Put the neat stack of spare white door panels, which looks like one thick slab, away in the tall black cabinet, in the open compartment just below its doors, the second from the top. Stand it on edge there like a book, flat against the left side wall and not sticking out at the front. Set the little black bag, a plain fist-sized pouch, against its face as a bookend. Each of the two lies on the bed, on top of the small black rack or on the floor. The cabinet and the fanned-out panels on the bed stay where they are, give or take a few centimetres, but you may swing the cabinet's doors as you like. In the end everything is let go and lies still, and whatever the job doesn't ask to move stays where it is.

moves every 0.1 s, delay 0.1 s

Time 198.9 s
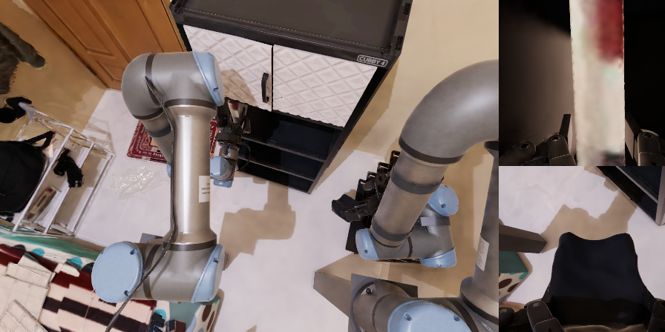C570 R566733286453588508580539546067 L470728393520485597598500479046

hold
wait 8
R494502508501499500490 L498500488
R489503516502499500490 L496500476
R479504528505499500490 L493501461
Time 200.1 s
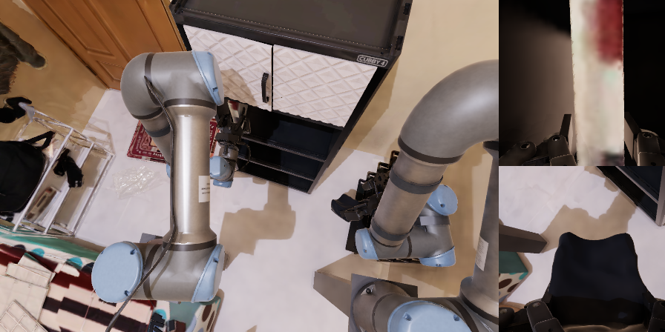C570 R565733287453588508579538547067 L469727391520485597598500479046

R475503534506499500490 L492502456
R467504541508499500490 L487505456498500501506
R465504544509499500490 L483508459495500501506
R462505545510500500490 L474515465490500502520
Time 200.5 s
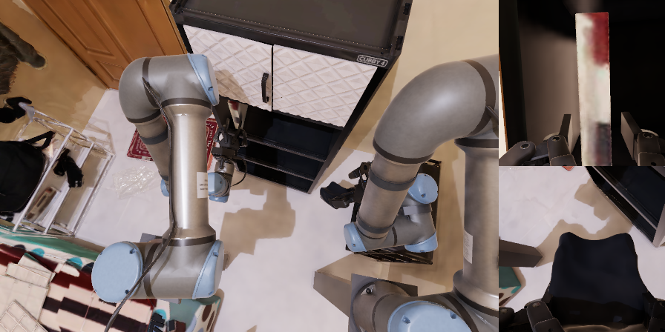C570 R555735300453587515579534551067 L465728377520486597598500479049

R462504545510500500490 L469519469486500502515
R461504545510500500490 L466521475485500503526
R461504545511500499490 L468520477485501502514
R461505544511500499490 L473516481488501502520
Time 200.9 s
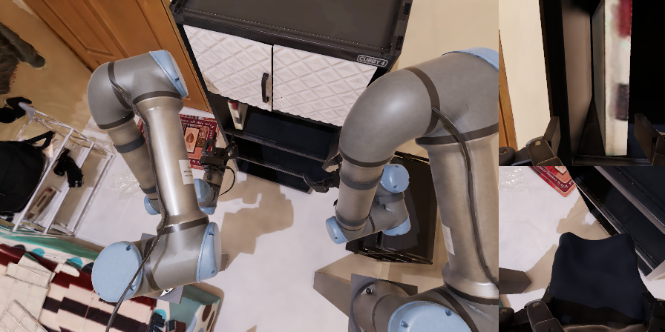C570 R542736317453585525579527555067 L454734366521502598598500479073

R461504544511500500490 L476514483489500502509
R462504545511500501490 L487508490494500502508
R462505546511501501490 L494503496
R462506546511501501490 L501500500
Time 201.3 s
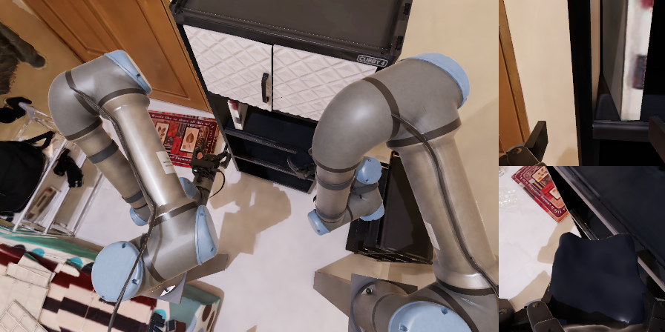C570 R528738333453580537579519558067 L446738361521514597598500479088

R462506546510501501490
R463505546510500501490
R463506546510500501490
R464507546511500501490
